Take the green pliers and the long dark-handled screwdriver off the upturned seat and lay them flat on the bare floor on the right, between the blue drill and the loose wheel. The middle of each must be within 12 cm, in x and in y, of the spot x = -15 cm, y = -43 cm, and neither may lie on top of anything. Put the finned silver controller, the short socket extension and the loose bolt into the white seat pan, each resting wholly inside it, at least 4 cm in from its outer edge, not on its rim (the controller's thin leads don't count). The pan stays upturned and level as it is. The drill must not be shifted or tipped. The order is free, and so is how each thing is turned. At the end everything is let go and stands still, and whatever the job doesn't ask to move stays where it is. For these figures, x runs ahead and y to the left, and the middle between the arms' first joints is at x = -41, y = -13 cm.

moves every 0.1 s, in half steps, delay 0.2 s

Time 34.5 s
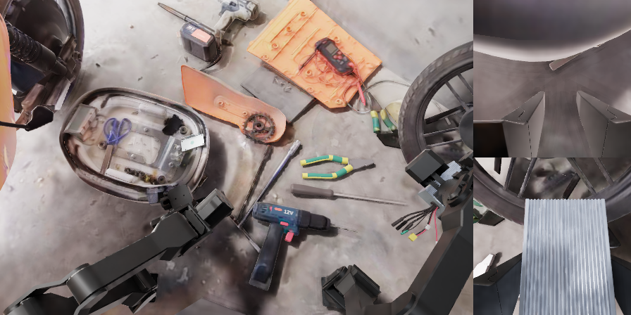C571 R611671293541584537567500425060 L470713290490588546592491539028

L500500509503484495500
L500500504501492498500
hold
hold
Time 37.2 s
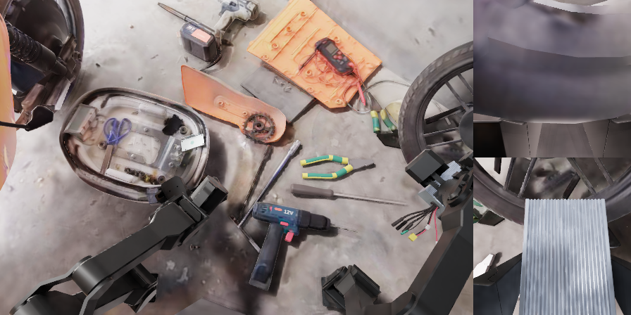C571 R611671293541584537567500425060 L468713296488587547586486549029

L512498504
L509498500
L508500497
L507500499
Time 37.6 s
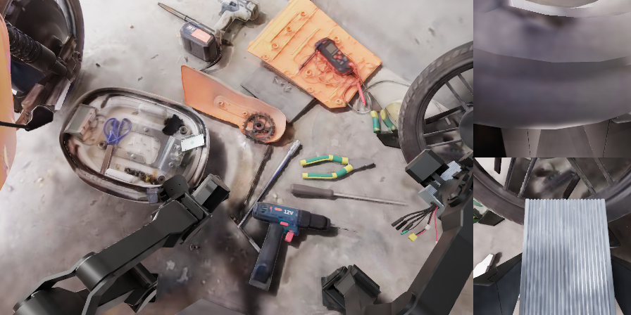C571 R611671293541584537567500425060 L469713297488587547586486549029

L510500498498500499500
L511500497497500496500
L518500496496500495500
L522500493
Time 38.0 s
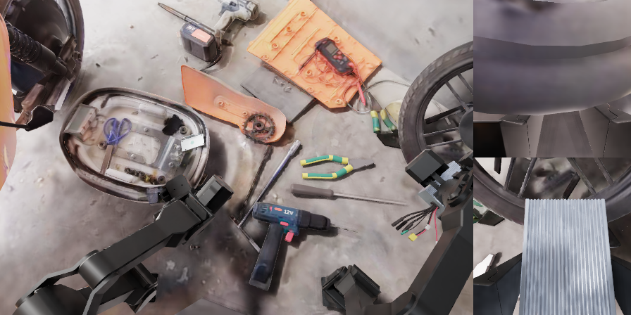C571 R611671293541584537567500425060 L471713297488588546586486549029

L525500495496502495500
L527500496496502495500
L528500499495500497500
L530500500
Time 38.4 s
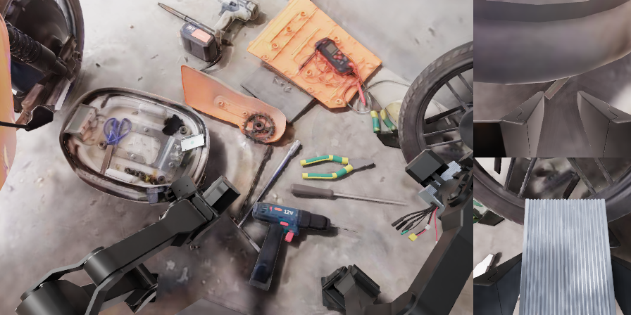C571 R611671293541584537567500425060 L475713296491589544585485550029

L527500501496500500500
L526500502
L517500502
L516500504498502499500
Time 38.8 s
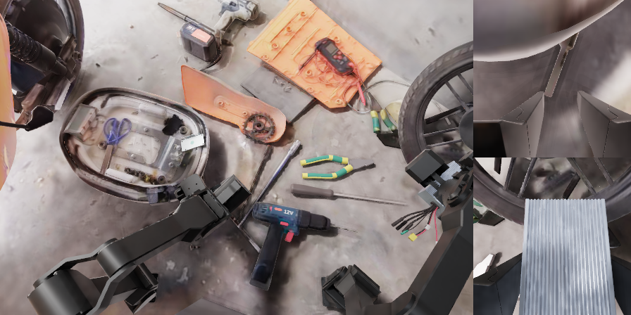C571 R611671293541584537567500425060 L480713296491591541586486550029

L516500504496500500500
L518500505
L515500506
L513500505497500501500
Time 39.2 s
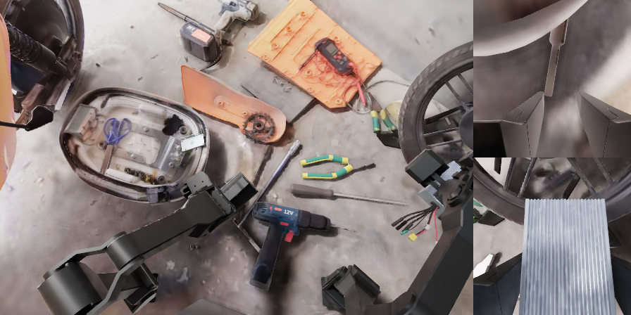C571 R611671293541584537567500425060 L483713297491591540586486550029

L512500504
L511500506498502499500
L507500504
L499500502497500501500
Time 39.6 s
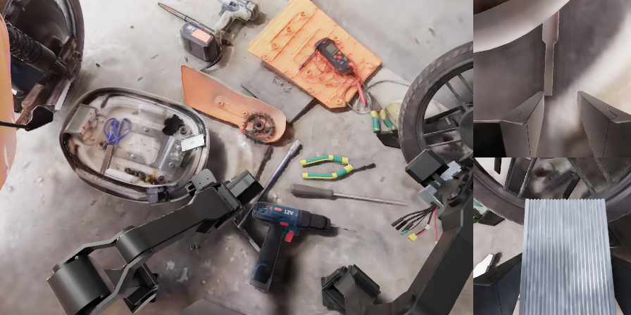C571 R611671293541584537567500425060 L486713298491592538586488550029

L494500503
L491500504496498503500
L492500503
L490502502498498504500
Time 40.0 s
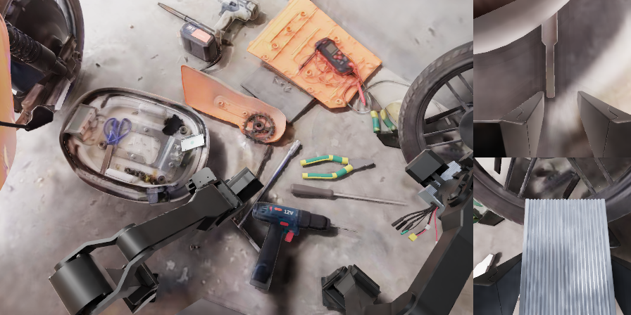C571 R611671293541584537567500425060 L486713298491593537586489551029

L492502503
L495502504496500503500
L495500506
L494500508498498504500
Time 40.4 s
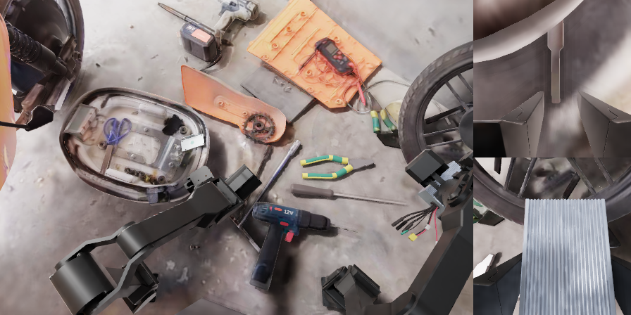C571 R611671293541584537567500425060 L484713299489593535585491552029

L494502508498498504500
L495502506496498503500
L498500504
hold
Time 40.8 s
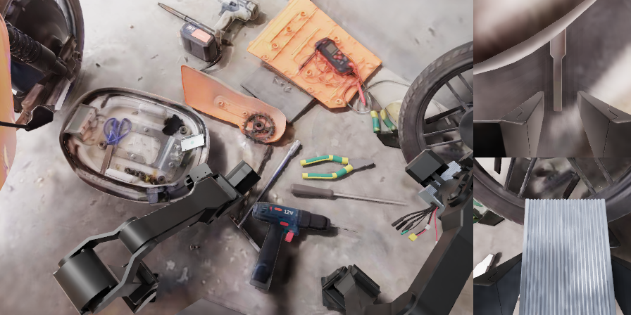C571 R611671293541584537567500425060 L483713300486593533585494552029

hold
hold
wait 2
L500500500500500500471
L500498500500500500471
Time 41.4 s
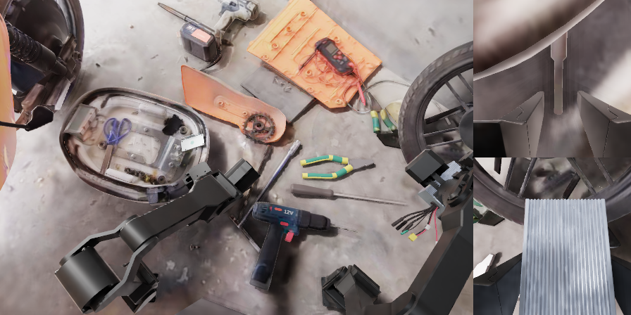C571 R611671293541584537567500425060 L483714300486594533585494553029

L500500500500500500487
hold
hold
hold
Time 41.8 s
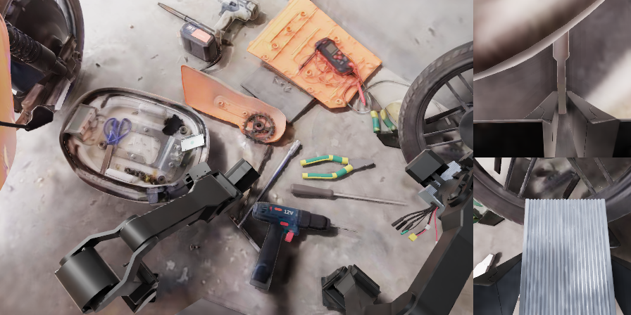C571 R611671293541584537567500425060 L482714300486594532585495553005

L508494493
L516490486
L517490484
L520486492
L522484498
